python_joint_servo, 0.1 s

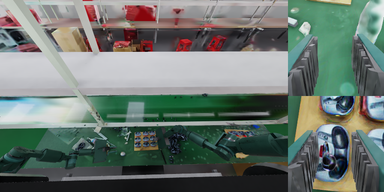R joints -81 85 66 -48 49 48 -91, 308 -103 57, -7 50 -86, 99 14 0, 25. L joints 71 61 16 -50 -46 -38 4, 254 236 72, 17 -82 -55, -98 -21 1, 25. Torso joints 170. Base. Camera 60 0 1007, 64 -2 -76, -2 -100 1
right.servo_j([-1.408, 1.485, 1.158, -0.839, 0.857, 0.844, -1.586])
right.gripper.move(0.025)
left.servo_j([1.230, 1.063, 0.279, -0.878, -0.808, -0.656, 0.076])
left.gripper.move(0.025)
torso.move(0.170)
base.move(0.000, 0.000, 0.000)

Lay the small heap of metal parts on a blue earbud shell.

right.servo_j([-1.421, 1.465, 1.141, -0.918, 0.836, 0.880, -1.523])
